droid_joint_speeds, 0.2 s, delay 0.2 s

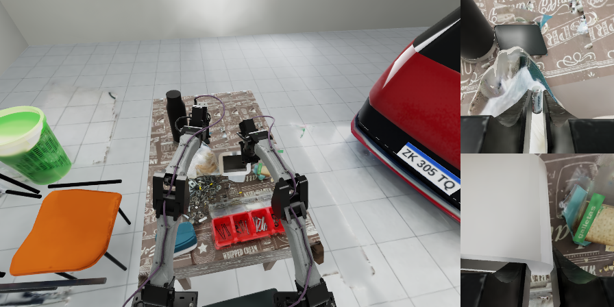R joints 19 145 141 -60 8 11, 539 -66 94, 46 2 -89, 9 -100 3, 18. L joints -8 140 135 -28 -7 -6, 653 150 173, 84 1 -54, 2 -100 2, 11. Camera -92 46 867, 66 -3 -75, 0 -100 3

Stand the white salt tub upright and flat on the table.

[0.01, 0.03, 0.06, -0.07, 0.01, -0.01, 1.00, 0.00, 0.00, 0.00, 0.00, 0.00, 0.00, 1.00]
